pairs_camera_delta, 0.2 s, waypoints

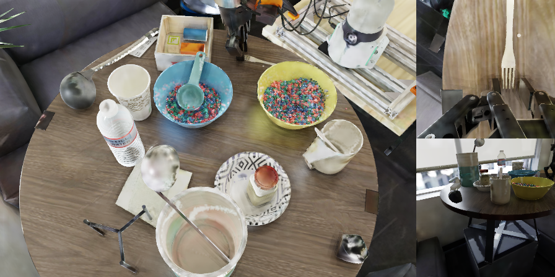R 86 -220 861, 19 50 84, -29 85 -44, 30. Camera 679, 0 -47 -89

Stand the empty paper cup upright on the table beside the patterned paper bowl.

position x=-21 y=-12 z=-68 rotation rx=+1.6 ry=-8.5 rz=+2.8 grip=+1
